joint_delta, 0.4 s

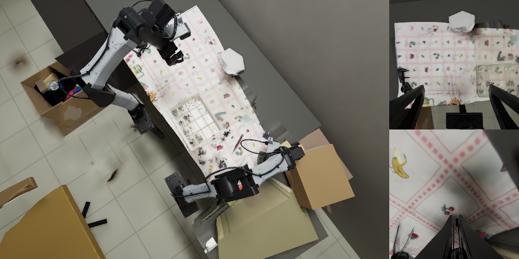R joints -9 129 99 -60 0 -54, 424 -295 13, 0 0 -100, 72 -70 0, 10. L joints 13 77 98 -84 5 12, 274 276 304, 45 0 -89, -1 -100 -1, 98. Camera 119 -153 1016, 9 16 -98, 87 -50 0

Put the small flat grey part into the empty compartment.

R491506509490496501490
